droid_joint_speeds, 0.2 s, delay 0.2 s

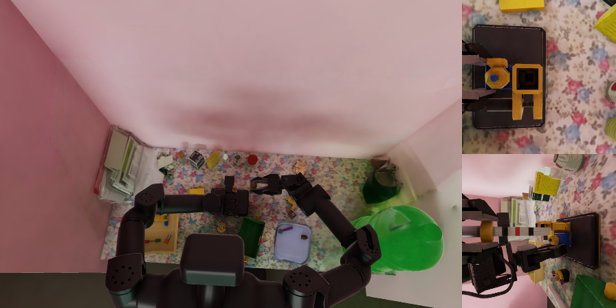R joints -40 -59 62 -95 137 0 -54, 423 -129 238, -1 90 -43, -100 -1 0, 32. L joints -59 17 -102 -88 134 6 68, 370 -21 54, 18 -1 -98, 0 -100 1, 36. Camera 65 -43 1399, 40 2 -92, 6 -100 1

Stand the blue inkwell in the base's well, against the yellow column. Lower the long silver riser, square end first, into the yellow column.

[0.00, 0.00, 0.00, 0.00, 0.00, 0.00, 0.00, 1.00, 0.02, 0.00, -0.03, -0.01, -0.08, -0.03, -0.03, 1.00]
